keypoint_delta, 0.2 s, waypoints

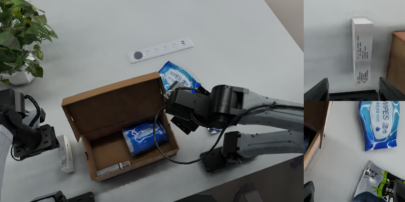R 116 665 285, -11 87 48, 64 -30 70, 88. L -321 697 168, 7 100 2, 95 -7 31, 56. Camera 827, 0 91 42, 100 0 0

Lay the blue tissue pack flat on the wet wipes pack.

R486491490507507455466511496 L500500500504500501496500499
